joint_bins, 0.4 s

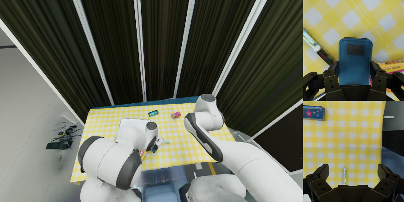R joints 0 -39 1 -152 -1 113 46, 337 -246 301, 0 -2 -100, -100 -1 0, 85. L joints -29 3 -1 -156 1 158 56, 343 49 60, -1 1 -100, -74 67 2, 50. Camera -47 64 1071, 66 -4 -75, -8 -100 -2

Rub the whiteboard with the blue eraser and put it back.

128 128 128 128 128 128 128 255 128 128 128 128 128 128 128 36
